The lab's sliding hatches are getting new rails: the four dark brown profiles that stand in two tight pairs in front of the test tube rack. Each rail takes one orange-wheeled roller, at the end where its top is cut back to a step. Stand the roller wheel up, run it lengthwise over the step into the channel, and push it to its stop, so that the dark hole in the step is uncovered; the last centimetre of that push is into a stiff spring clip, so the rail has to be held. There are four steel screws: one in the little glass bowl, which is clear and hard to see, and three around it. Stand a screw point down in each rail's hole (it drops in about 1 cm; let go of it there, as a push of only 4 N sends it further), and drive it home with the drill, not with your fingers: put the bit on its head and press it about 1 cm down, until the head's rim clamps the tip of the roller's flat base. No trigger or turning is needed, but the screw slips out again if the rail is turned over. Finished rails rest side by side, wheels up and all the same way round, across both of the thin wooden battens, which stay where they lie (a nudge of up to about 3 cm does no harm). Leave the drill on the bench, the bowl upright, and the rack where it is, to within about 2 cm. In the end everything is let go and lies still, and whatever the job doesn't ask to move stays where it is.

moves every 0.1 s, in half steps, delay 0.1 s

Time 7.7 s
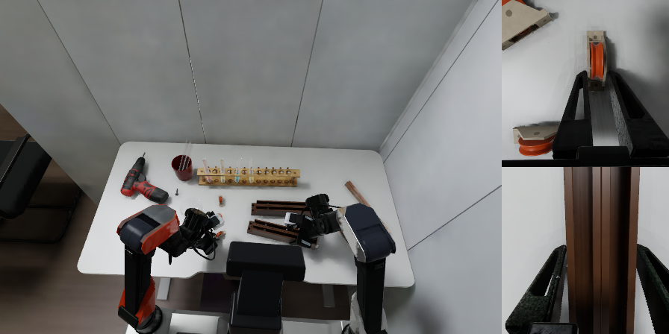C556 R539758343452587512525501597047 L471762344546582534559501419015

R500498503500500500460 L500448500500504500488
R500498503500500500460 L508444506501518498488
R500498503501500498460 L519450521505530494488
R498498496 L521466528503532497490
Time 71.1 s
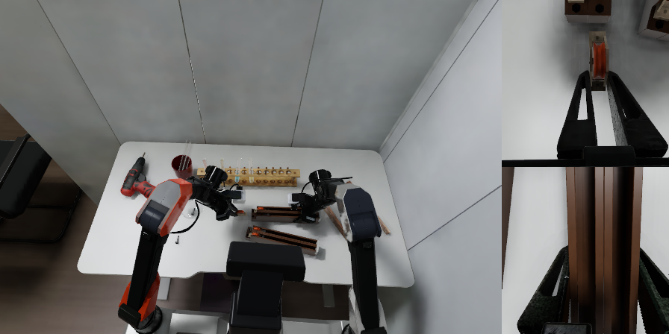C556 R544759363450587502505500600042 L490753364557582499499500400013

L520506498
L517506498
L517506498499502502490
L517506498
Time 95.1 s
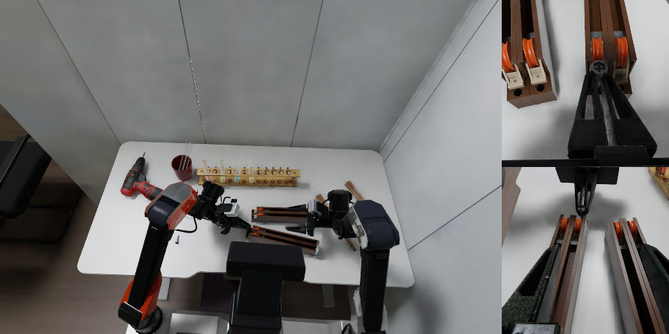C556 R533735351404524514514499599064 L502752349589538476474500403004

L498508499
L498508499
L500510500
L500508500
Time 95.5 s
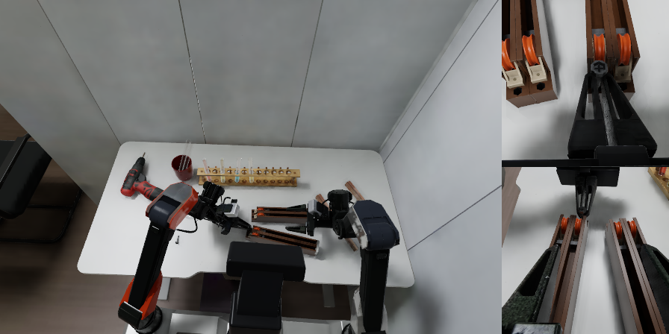C556 R533735351404524514514499599064 L502753349589538476474500403004

L499506502
L497504500
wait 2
L500502500500500500514
L500502500500500500513
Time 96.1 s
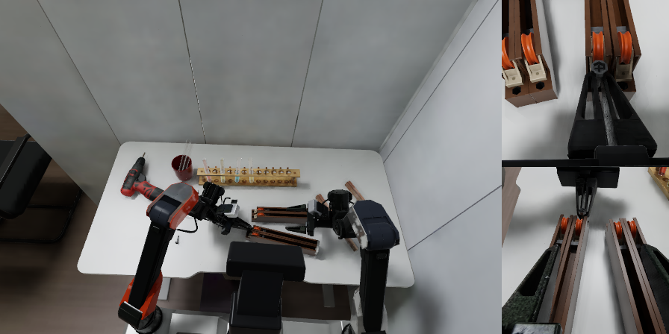C556 R533735351404524514514499599064 L502754349589538476474500403005

L500502500500500500509
hold
hold
hold
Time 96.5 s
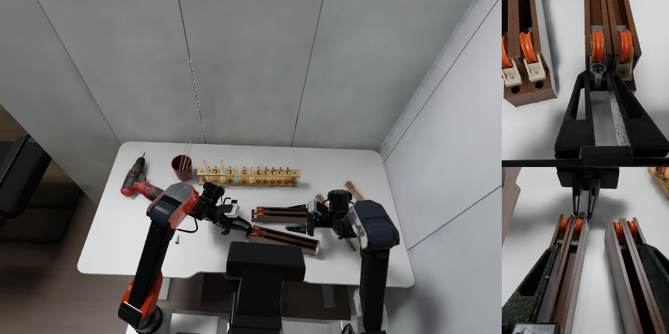C556 R533735351404524514514499599064 L502754349589538476474500403015

L474490507
L447478513
L438478516512500507500
L446478515530502514500
L452480504534506518500
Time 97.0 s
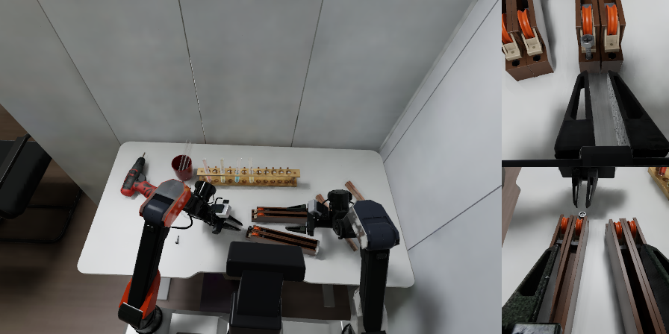C556 R533735351404524514514499599064 L493754350587543476471505404015

L453478500534508518500
L452482499532508518500
L451484496530510520500
L450484495530512520500
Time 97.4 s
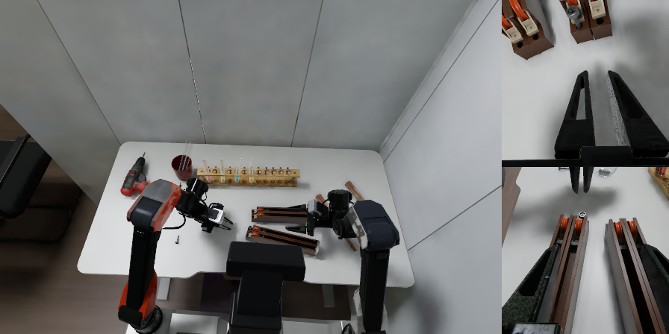C556 R533735351404524514514499599064 L484752350578560483462524411015

L450484495530512520500
L450484495529512521500
L451486493529514521500
L451486493527514520500
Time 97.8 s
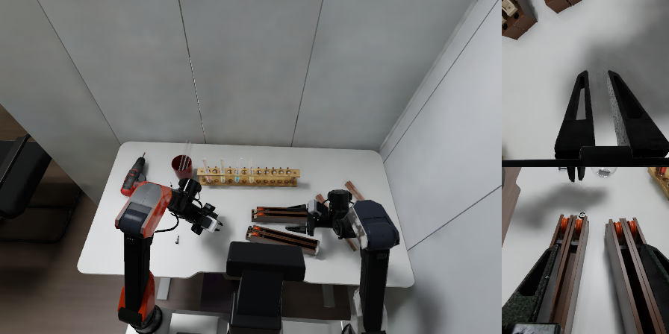C556 R533735351404524514514499599064 L474752349566574490448535422015

L451488490526514522500
L451488490525516523500
L452488492525518523500
L451490493524518525500
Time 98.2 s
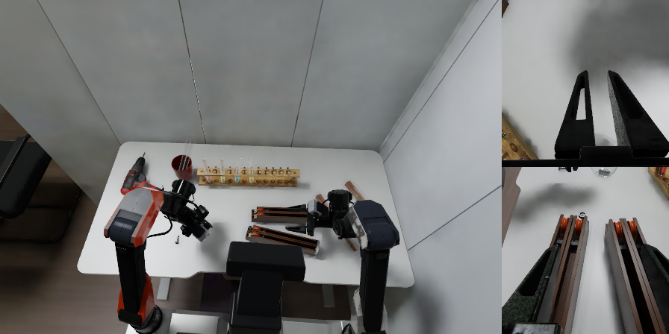C556 R533735351404524514514499599064 L464751348552586497433538437015

L451490490522518524500
L452492489519520524500
L452492489521520525500
L451494490519520527500
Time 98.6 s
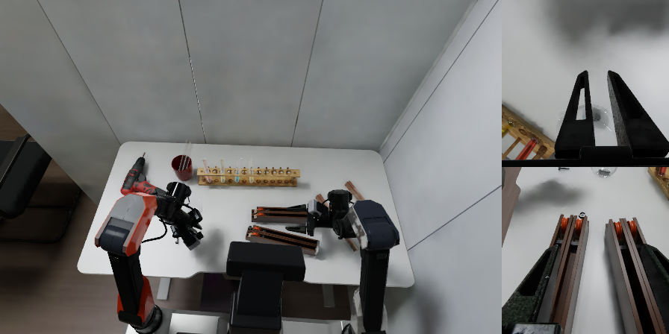C556 R533735351404524514514499599064 L454751346535594504417533454015

L452494489518520525500
L452496492515520526500
L451498490515520528500
L455502491512520526500
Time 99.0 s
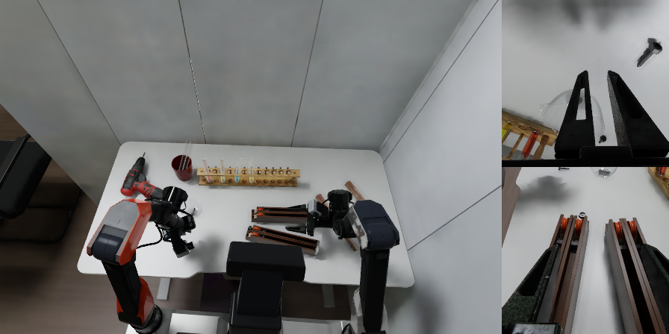C556 R533735351404524514514499599064 L444751344517598511406519472015

L465504492511516522500
L471504494509512518500
L482508493507510511500
L488510495503506505500
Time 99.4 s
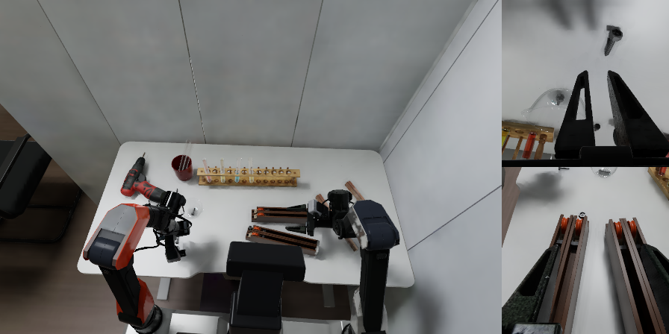C556 R533735351404524514514499599064 L437752343503599517402506484015

L491512495501504506500
L491512498502504507500
L493514496501504506500
L491516495501504506500
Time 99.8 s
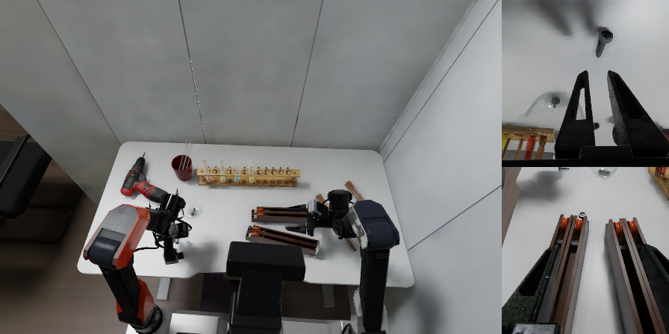C556 R533735351404524514514499599064 L435754343500598519401503487015

L493512496
L498506496
hold
hold
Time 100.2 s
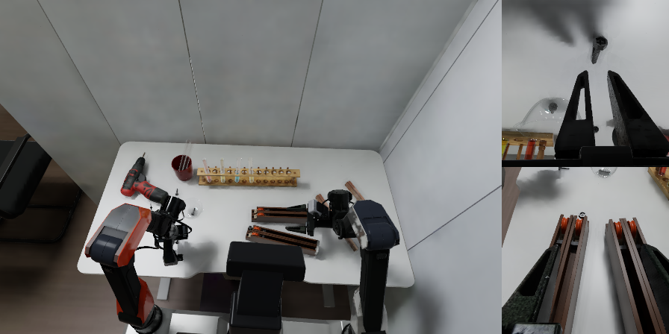C556 R533735351404524514514499599064 L434756343498598520401501489015

hold
L500510497
L498518496
L497524495
L498524496
L498520496
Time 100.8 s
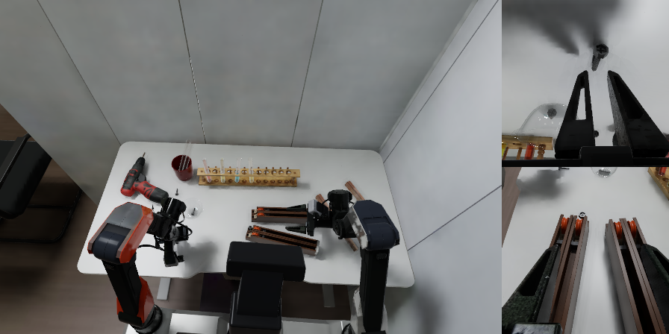C556 R533735351404524514514499599064 L434759343498598520401501489015

L498518496
L500518497
L498518499
L498514499
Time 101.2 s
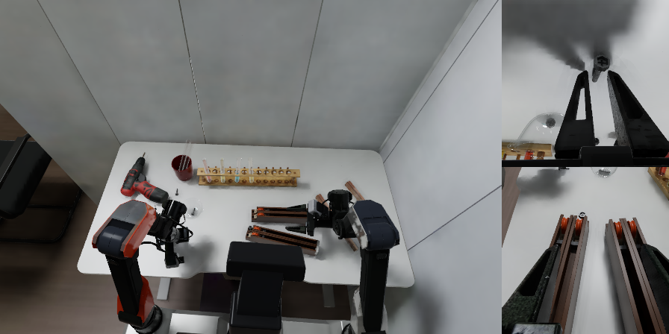C556 R533735351404524514514499599064 L434762343498598520401501489015

L500506497
L500500497
hold
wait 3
L498500499500500500485
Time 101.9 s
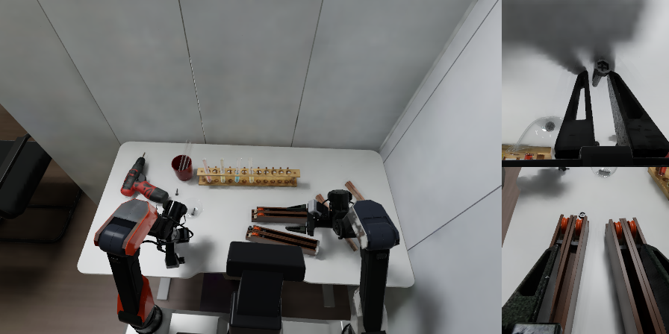C556 R533735351404524514514499599064 L434763343498598520401501489015

L498500499500500500485
L501500498500500500495
hold
hold
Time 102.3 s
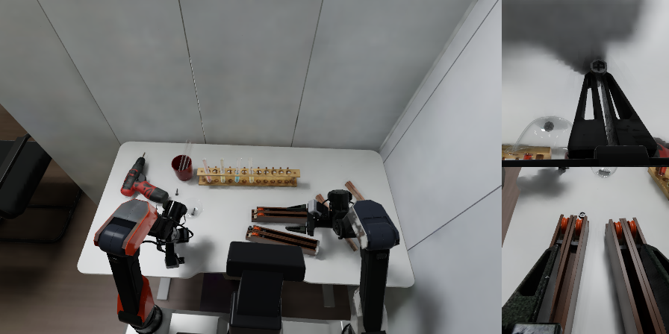C556 R533735351404524514514499599064 L434763343498598520401500489004

hold
L501470498
L501440498
L518438510502488486497
L536450519505478473497
L541468513500474469497
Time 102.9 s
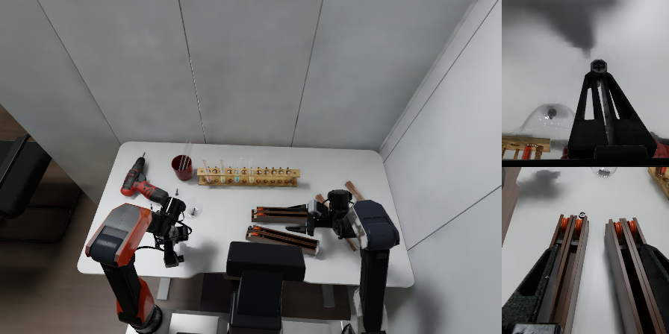C556 R533735351404524514514499599064 L436756341502599516402505483004

L541476510497474469497
L542478512496474471497
L542480509493474471497
L545482509492476470497
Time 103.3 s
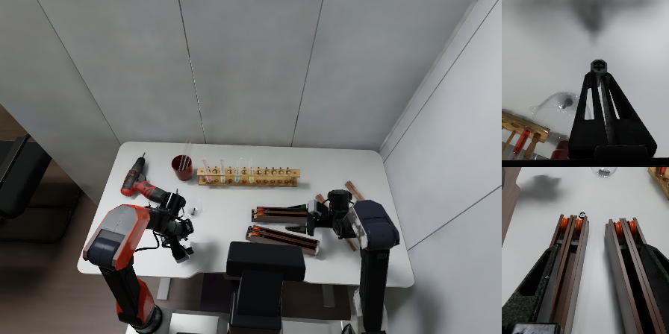C556 R533735351404524514514499599064 L445752342520597514410524464003

L545484509490476471497
L544486510489478473497
L546488510487478471497
L546492510486478473497
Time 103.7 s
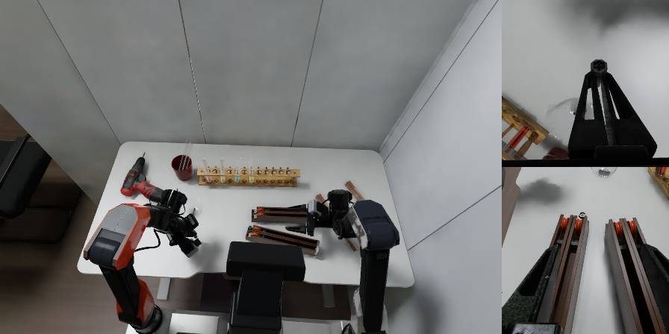C556 R533735351404524514514499599064 L454749342538592511425537446003

L548492508485478472497
L548492508482480472497
L546494507483480473497
L548496508481480473497
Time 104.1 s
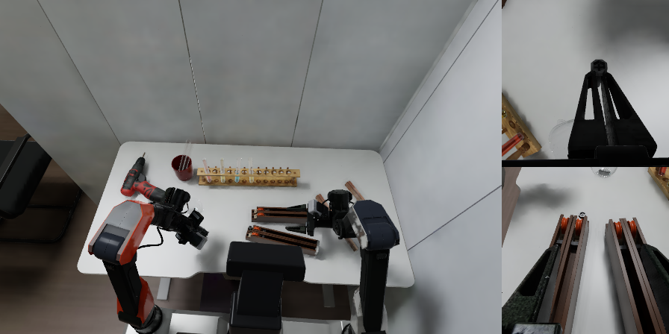C556 R533735351404524514514499599064 L463747343554584508444543429003

L547496506479482472497
L546498504478482474497
L545498506476484475497
L546500501476486475497
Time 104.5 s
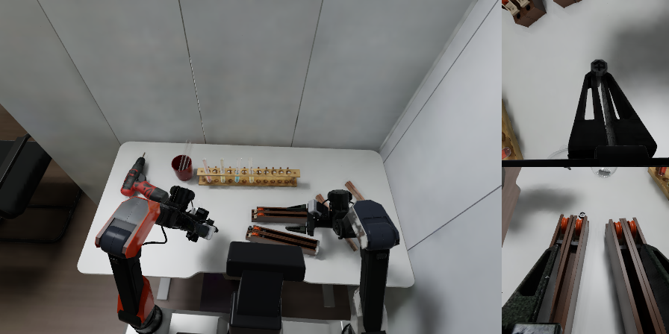C556 R533735351404524514514499599064 L473746345569573505463540416003

L546500504474486475497
L546502501474486475497
L547504503474486475497
L547506500471490476497
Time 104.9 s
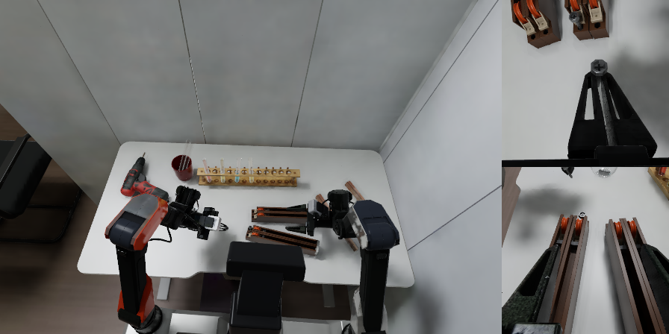C556 R533735351404524514514499599064 L482745346580559501481528406003

L545508499469492477497
L544510500471492479497
L540512499474494481497
L527512496482496487497
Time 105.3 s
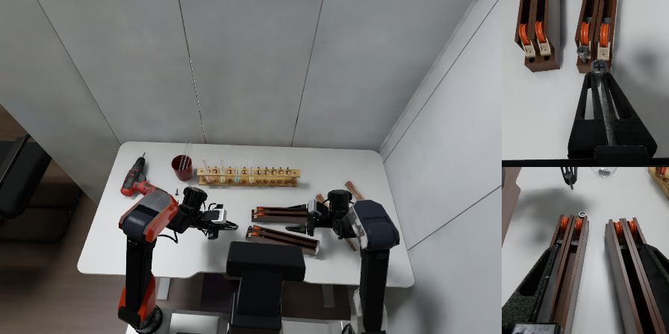C556 R533735351404524514514499599064 L491745346589545497491510401003

L519516495491498492497
L517514496494500495497
L515514494495502496497
L514514496495500496497
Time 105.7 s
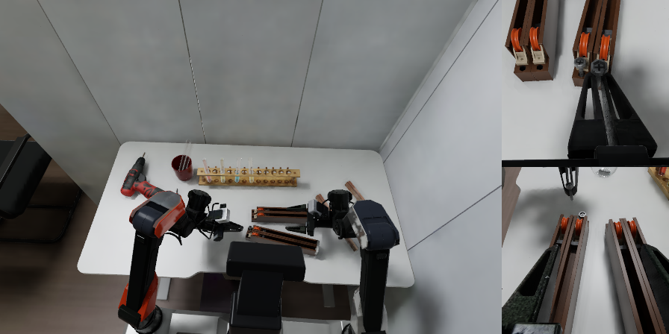C556 R533735351404524514514499599064 L495747346592540496493504400004

L513512497
L511512496497500497497
L513512497
L508510499
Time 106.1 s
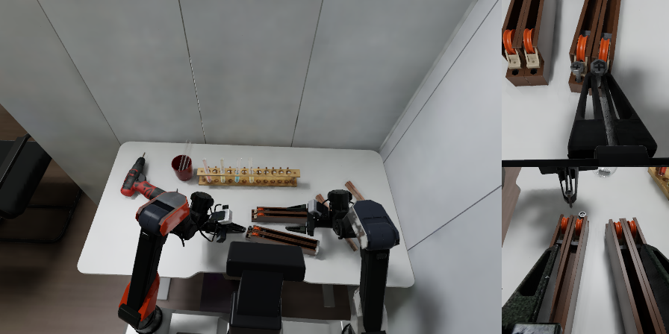C556 R533735351404524514514499599064 L497749345593538495494502400004

L504506498
hold
hold
hold
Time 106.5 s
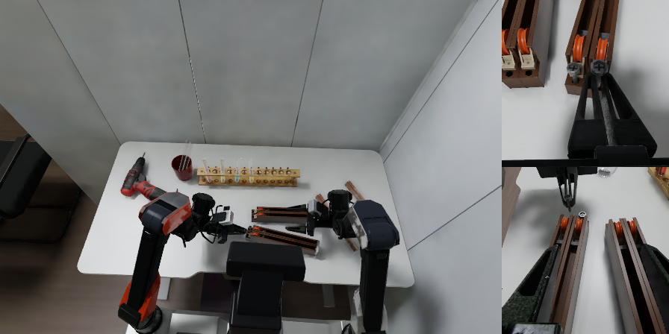C556 R533735351404524514514499599064 L498750344593537494493501400004

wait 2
L504504501498502499497
L507508501
L508512496
L508510496
L505508497500504500497
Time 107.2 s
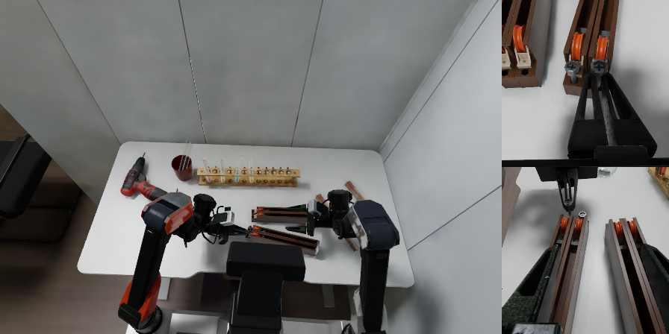C556 R533735351404524514514499599064 L499752344593537494493500400004

L503508500
L502504501
hold
hold
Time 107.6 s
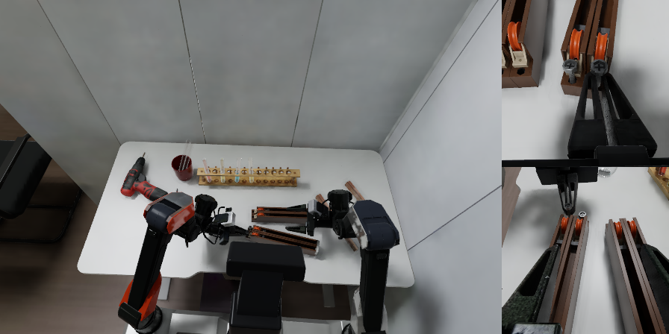C556 R533735351404524514514499599064 L499753344592538493492500400004

hold
hold
L503498503
L504500501
hold
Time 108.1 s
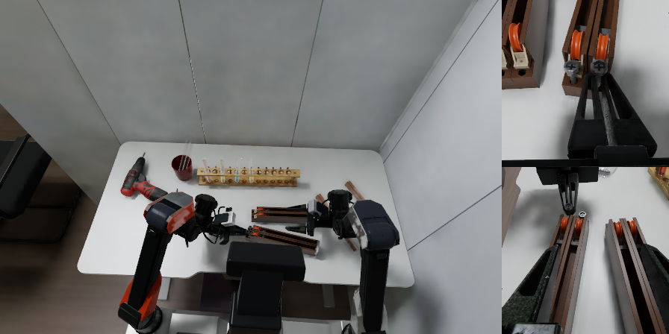C556 R533735351404524514514499599064 L500753344592538493492500400004

hold
L500504500
L500506500
L500508500
L500510500
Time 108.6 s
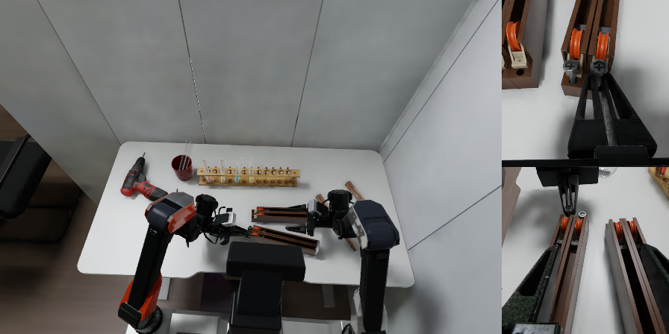C556 R533735351404524514514499599064 L500754344592538492492500400004

L500508500
L500504500
hold
hold
